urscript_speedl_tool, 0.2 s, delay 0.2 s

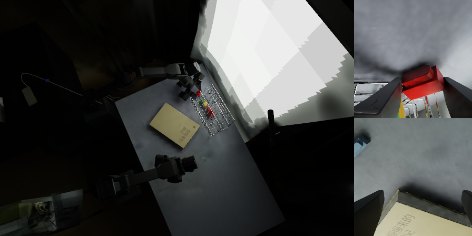R -14 1100 83, 4 95 30, -99 0 12, 68. L 118 1175 478, 57 77 -29, 61 -16 78, 31. Camera 1193, -1 96 27, 100 1 0

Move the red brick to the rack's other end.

speedl(in_tool([0.000, 0.000, 0.000, 0.00, 0.00, 0.00]), a=5) # right
rq_move(50) # right
speedl(in_tool([-0.011, -0.008, -0.116, -0.07, 0.02, 0.13]), a=5) # left
rq_move(254) # left
